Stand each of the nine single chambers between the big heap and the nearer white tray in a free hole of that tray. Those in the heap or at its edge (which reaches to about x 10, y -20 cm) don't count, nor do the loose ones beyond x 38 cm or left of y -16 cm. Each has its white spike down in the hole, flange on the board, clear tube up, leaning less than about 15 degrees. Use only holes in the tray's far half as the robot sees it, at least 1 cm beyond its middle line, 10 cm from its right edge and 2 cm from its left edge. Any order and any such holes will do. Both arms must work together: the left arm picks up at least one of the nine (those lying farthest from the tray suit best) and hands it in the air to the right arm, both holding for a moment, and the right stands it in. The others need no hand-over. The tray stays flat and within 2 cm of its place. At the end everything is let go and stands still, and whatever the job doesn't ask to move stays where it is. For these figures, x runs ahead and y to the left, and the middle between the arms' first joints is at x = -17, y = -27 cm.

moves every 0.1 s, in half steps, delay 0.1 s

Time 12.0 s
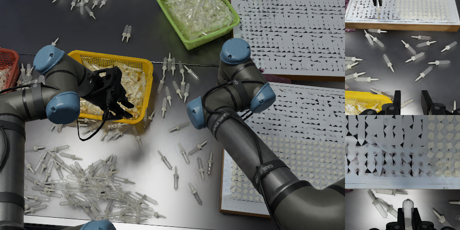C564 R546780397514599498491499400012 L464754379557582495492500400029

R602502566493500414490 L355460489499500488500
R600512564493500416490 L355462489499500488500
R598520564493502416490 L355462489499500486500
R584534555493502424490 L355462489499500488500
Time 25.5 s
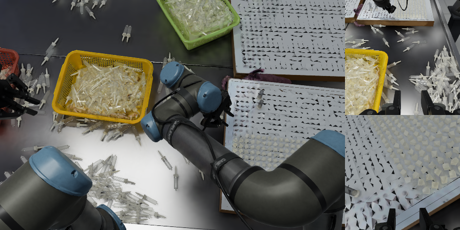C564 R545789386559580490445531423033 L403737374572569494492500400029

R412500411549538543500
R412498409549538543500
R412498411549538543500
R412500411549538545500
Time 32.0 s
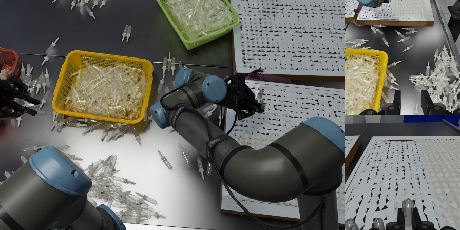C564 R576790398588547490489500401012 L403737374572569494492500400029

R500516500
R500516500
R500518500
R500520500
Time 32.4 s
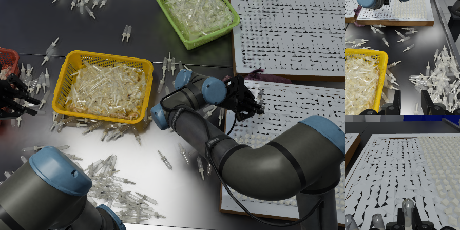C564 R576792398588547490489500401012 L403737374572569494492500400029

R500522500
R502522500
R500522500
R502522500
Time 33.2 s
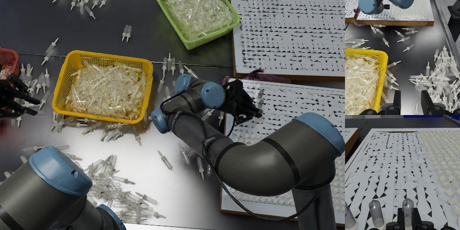C564 R576799398588547490489500401016 L403737374572569494492500400029

R500502500498500500507
hold
hold
hold
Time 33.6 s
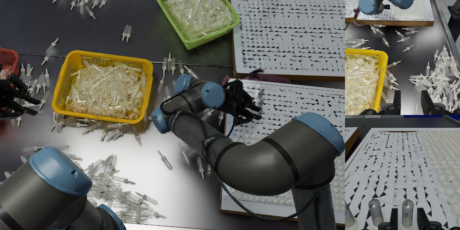C564 R576799398588547490489500401027 L403737374572569494492500400029

hold
R482484501
R462468502
R428456503497494522500
R410454502495488546500
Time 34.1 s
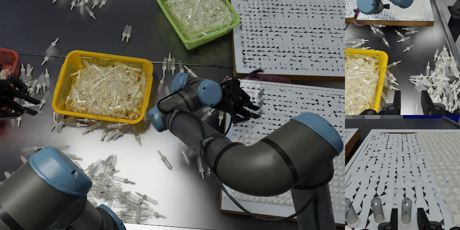C564 R572796399587548490489499401027 L403737374572569494492500400029

R398462500490482569506
R400472496489480573506
R399482494489480575505
R401488490489480573500
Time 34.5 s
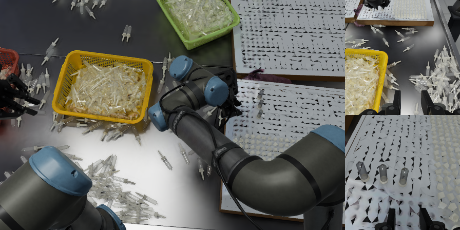C564 R554790399562578494501491400034 L403737374572569494492500400029

R397494490489480575500
R397498488487480575500
R397502488487480575500
R397506488489480575500
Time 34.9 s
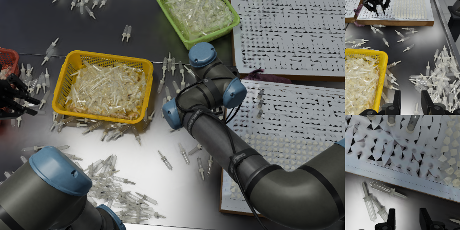C564 R536790397521597492518488402033 L403737374572569494492500400029

R399514488489480575500
R401520488489482575500
R413530489488482569500
R425534491490484561500
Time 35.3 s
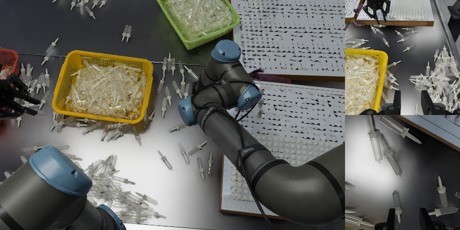C564 R517792395476596485534494406033 L403737374572569494492500400029

R449532493493488543500
R466528494496494526500
R486516497499498510500
R494508498
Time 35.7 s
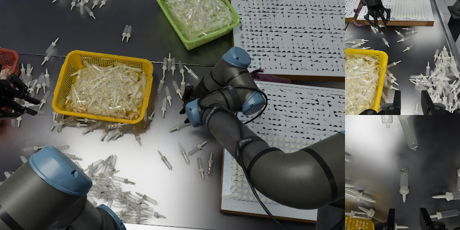C564 R508798394454586479541500409033 L403737374572569494492500400029

hold
hold
R498514498
R496528498
R496550498
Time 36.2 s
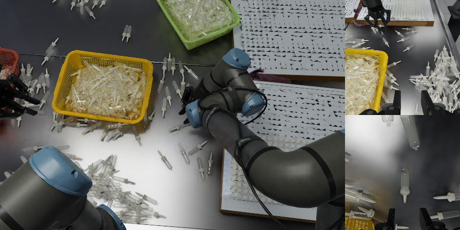C564 R508799394453586479541500409033 L403737374572569494492500400029

R494558498
R496560498
R496554498
R500542498
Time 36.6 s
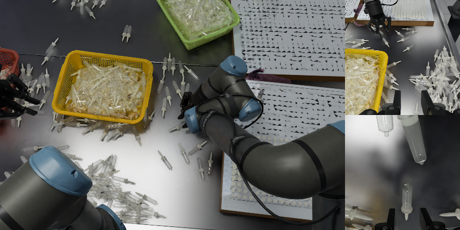C564 R507809394453586479541500409033 L403737374572569494492500400029

R500532498
R500518498500500500467
R500510498500500500467
R500504498500500500468
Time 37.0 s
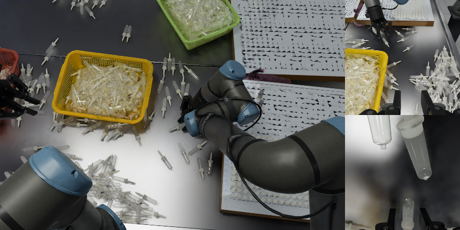C564 R507814394453586479541500409024 L403737374572569494492500400029

R500502498500500500485
R498502498500500500488
R500502498500500500488
R500476498500500496488
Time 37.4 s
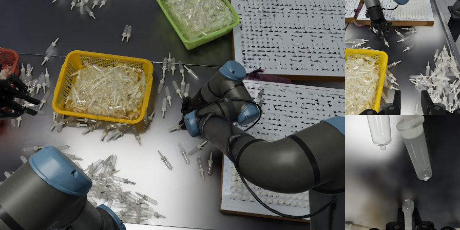C564 R507814394453586479541500409012 L403737374572569494492500400029

R500450498499500492490
R508408499506508468490
R516388501511514445490
R544384499513518427490
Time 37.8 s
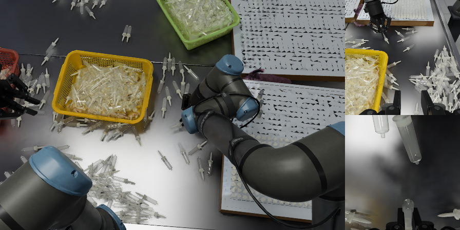C564 R509805393463591481539496408012 L403737374572569494492500400029

R566396498511518427490
R598426494513520427490
R610446493513520427490
R624474490513518427490
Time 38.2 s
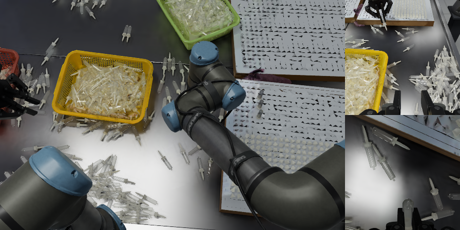C564 R522788393507599490524489403012 L403737374572569494492500400029

R624484490511518427490
R628494490511518427490
R628496490511520427490
R626502490511518427490
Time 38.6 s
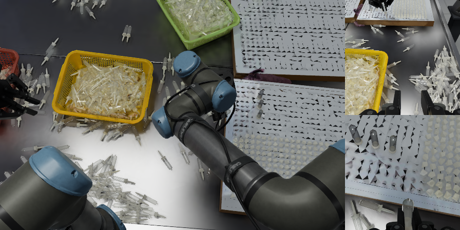C564 R545785391550587494507489401012 L403737374572569494492500400029

R624506490511518427490
R612512491510516433490
R600516492510514441490
R572518493508510463490
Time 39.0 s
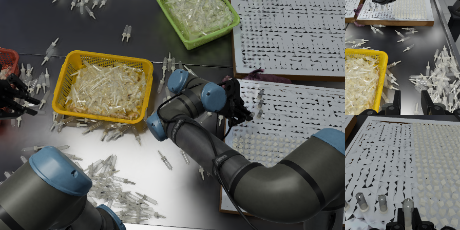C564 R567787389581558491492496400012 L403737374572569494492500400029

R552520495505504482490
R526512496
R512506499
hold
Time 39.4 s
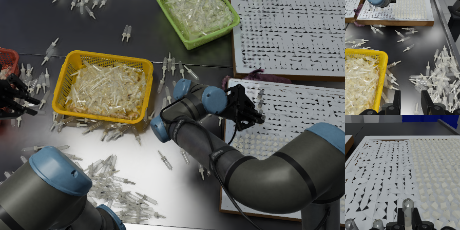C564 R575789388588547490489500401012 L403737374572569494492500400029

hold
R500506500
R498512500
R498516500
R500516500
R500516498
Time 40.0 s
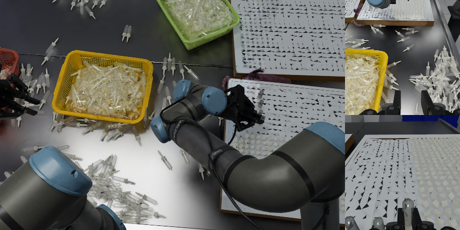C564 R575791389587547490489500401012 L403737374572569494492500400029

R500518498
R500520498
R500522500
R500524500
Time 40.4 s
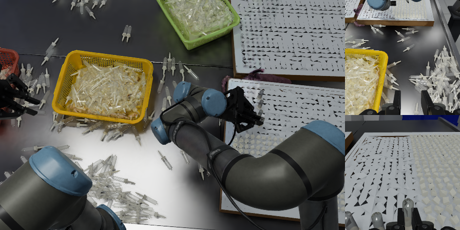C564 R575794389587547490489500401012 L403737374572569494492500400029

R500524500
R500522498
R500520498
R500514498498500500515
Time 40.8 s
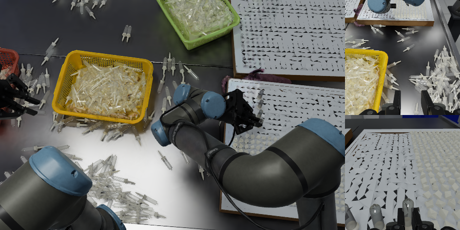C564 R575798389587547491489500401012 L403737374572569494492500400029

R500508500498500500515
R500504500500500500515
R500502500500500500506
hold
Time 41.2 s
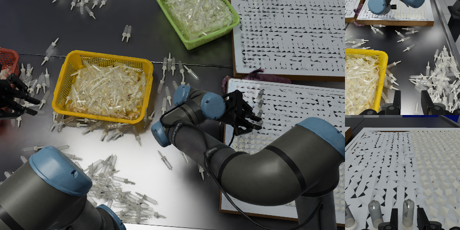C564 R575799389587547490489500401027 L403737374572569494492500400029

hold
hold
R478482499
R458464499
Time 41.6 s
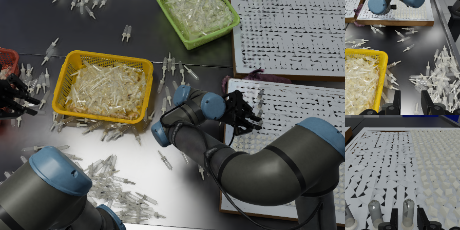C564 R575799388588547490489499401027 L403737374572569494492500400029

R423452493517510519500
R409452486532522538500
R398462474546530555506
R400472466548532557506
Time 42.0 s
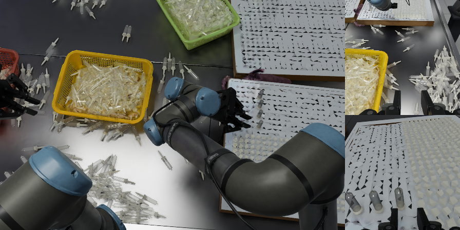C564 R562792387579561490480509402027 L403737374572569494492500400029

R399484458550532559506
R399488454550532559500
R401496450550532559500
R401498450550532559500
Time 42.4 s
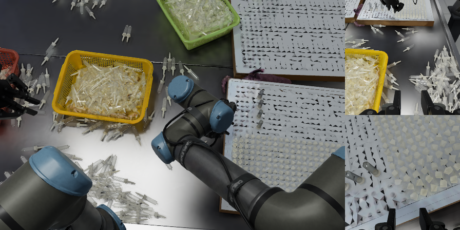C564 R544789379550586500455526415033 L403737374572569494492500400029

R401502450550532561500
R403504452548532561500
R405512452548532561500
R405516454548532559500
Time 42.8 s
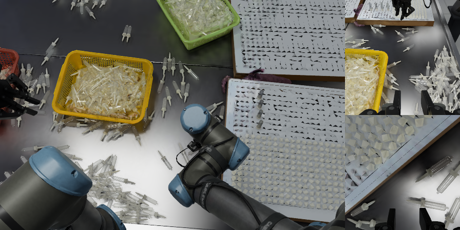C564 R526790371517596522429527436033 L403737374572569494492500400029

R417526457545530553500
R427530462541526548500
R452530475528518532500
R465526482517510521500
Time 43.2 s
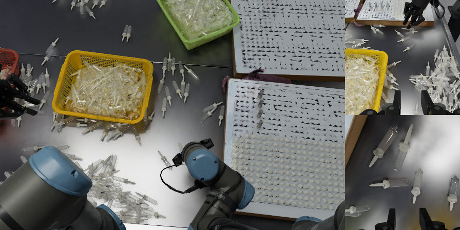C564 R512795363492588547412516456033 L403737374572569494492500400029

R486514493506504508500
R494508496
hold
hold
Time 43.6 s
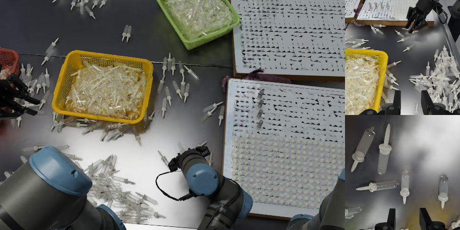C564 R509798362489585551409512459033 L403737374572569494492500400029

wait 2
R502512502
R506526504
R510548503
R512558503
R508560501
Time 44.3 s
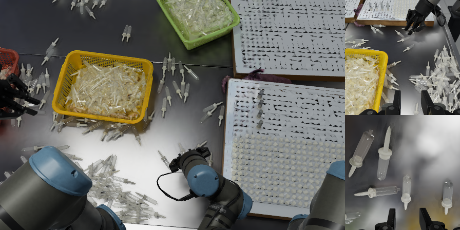C564 R510803362489585551409512460033 L403737374572569494492500400029

R506554502
R502542500
R502532498
R502518498500502500467
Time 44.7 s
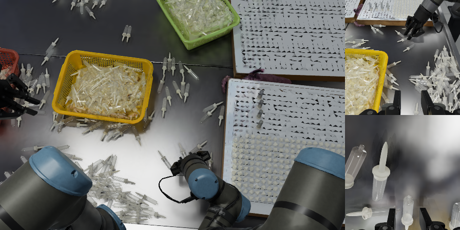C564 R510812363489585551409512460033 L403737374572569494492500400029

R502510498500502500467
R500504500500500500468
R500502498500500500485
R500502498500500500488
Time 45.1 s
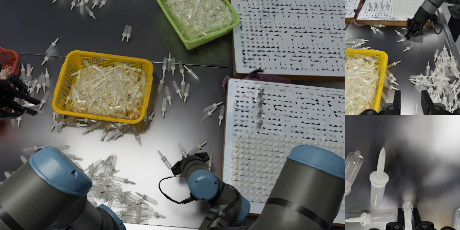C564 R511813363489585552409512460012 L403737374572569494492500400029

R500502498500500500488
R500502498498500500488
hold
R502474498496498496490
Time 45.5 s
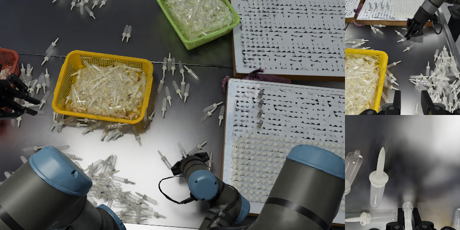C564 R511813363489585552409512460012 L403737374572569494492500400029

R502448498496496494490
R506408506483488479490
R506432508485490481490
R511410513474482468490
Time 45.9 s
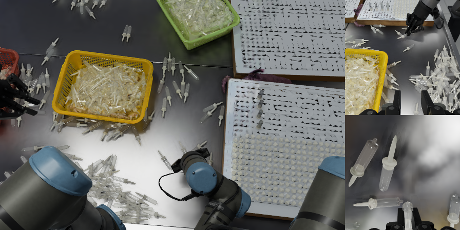C564 R511804363493589546412516456012 L403737374572569494492500400029

R534420530468478462490
R552394557459472450490
R577436577459474450490
R582460587459472450490
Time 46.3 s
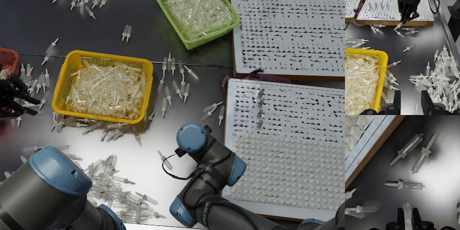C564 R518789370512596527425526440012 L403737374572569494492500400029

R590486595457472451490
R590492597457472451490
R592498598459474448490
R592498598459472448490
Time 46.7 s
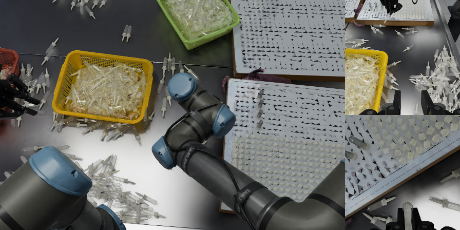C564 R534785386539592506446528421012 L403737374572569494492500400029

R592500600459472448490
R592498598459472450490
R592500600459472450490
R592502598459472450490
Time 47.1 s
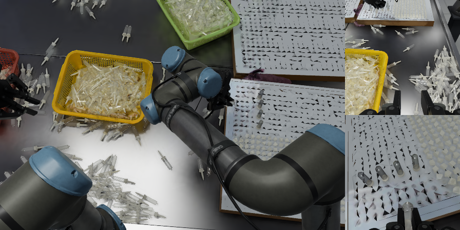C564 R551785404566574493469519407012 L403737374572569494492500400029

R582508591461474454490
R573510582465478458490
R552512559478486473490
R539512544491494487490
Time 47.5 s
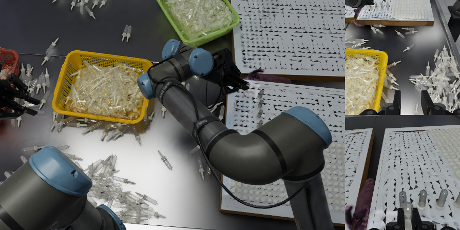C564 R565786420585551490487502401012 L403737374572569494492500400029

R517508519
R509504509
hold
hold
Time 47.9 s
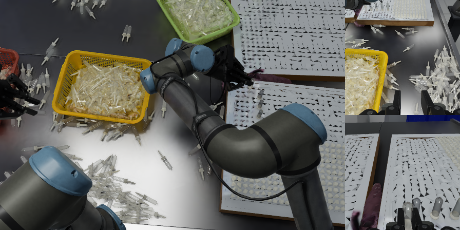C564 R569787424587548490488500401012 L403737374572569494492500400029

R500506500
R502512500
R502518500
R502518500
R500518500
R500518500
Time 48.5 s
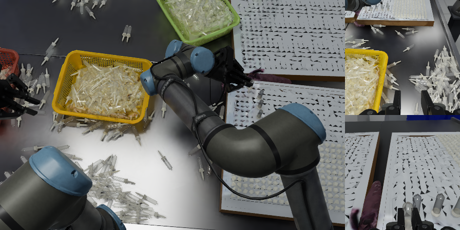C564 R569790424587548490489501401012 L403737374572569494492500400029

R500520500
R502522500
R502524500
R502524500
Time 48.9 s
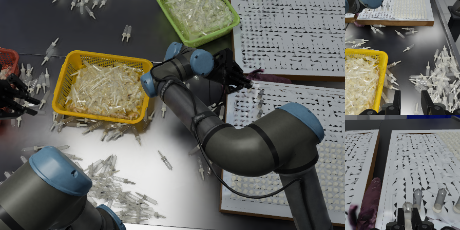C564 R569793424587548490489501401012 L403737374572569494492500400029

R500522500
R500520498
R500514498498500500515
R500510498498500500515
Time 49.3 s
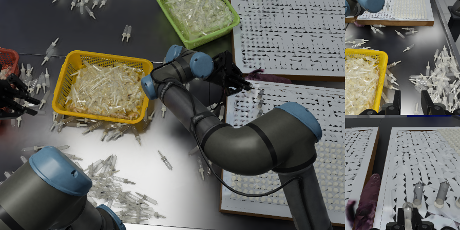C564 R569797424587548490489500401012 L403737374572569494492500400029

R500504500500500500515
R500502500500500500506
hold
hold
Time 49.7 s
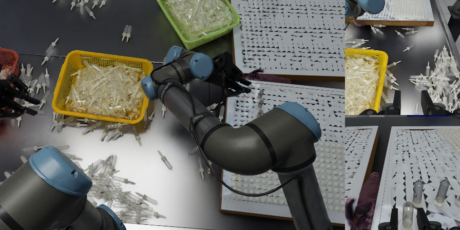C564 R569798424587548490489500401027 L403737374572569494492500400029

hold
R478484499
R456468497
R416456477511508517500
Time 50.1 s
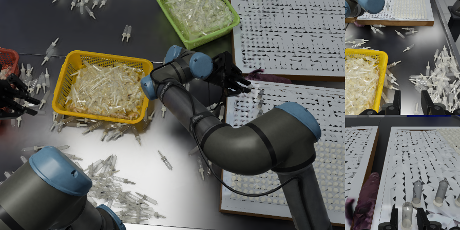C564 R567796424587548490489500401027 L403737374572569494492500400029

R397458456522516535500
R387468431533524552506
R395480420534526556506
R400492408534526558506
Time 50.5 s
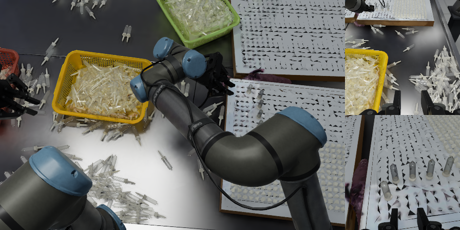C564 R549790415573567489477510403030 L403737374572569494492500400029

R402496404534526558500
R404500400536526556500
R406498402536526558500
R406498402536526558500
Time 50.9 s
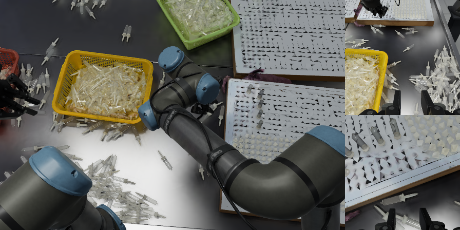C564 R532790398543590497456518412033 L403737374572569494492500400029

R406498404534526558500
R404500402534526556500
R404500402534526558500
R406508402536526558500
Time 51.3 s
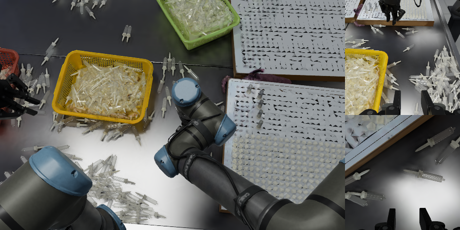C564 R515790381509599513436516425033 L403737374572569494492500400029

R408516406534526558500
R419528417531524552500
R429536428527522546500
R453536451520516531500
